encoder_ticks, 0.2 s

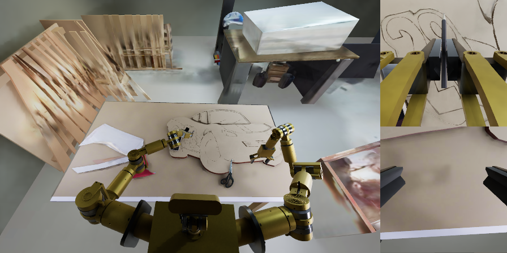R joints -47 40 85 -99 57 135 28, 425 -476 114, -2 -3 -100, -1 -100 3, 91. L joints 15 90 -7 -45 -50 51 -39, 704 38 78, 56 -33 -76, -51 -86 0, 6. Camera -126 6 1245, 62 3 -79, 4 -100 -1
1508,2499,3014,925,2694,3589,2367,91,2220,3067,1973,1541,1478,2629,1606,6

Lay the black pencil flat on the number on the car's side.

1508,2499,3014,925,2694,3589,2367,91,2227,3083,1980,1585,1461,2606,1630,4
